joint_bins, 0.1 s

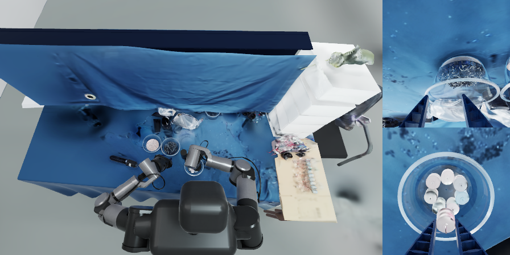R joints -62 -23 64 -91 -55 92 26, 309 5 97, 0 0 -100, -65 -76 0, 23. L joints -15 51 -33 -124 -149 -66 63, 371 173 112, 45 -22 -87, 43 90 -1, 40. Camera 72 7 1363, 38 1 -92, 1 -100 0

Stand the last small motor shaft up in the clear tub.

129 128 129 132 129 125 125 31 128 128 128 128 128 128 128 101
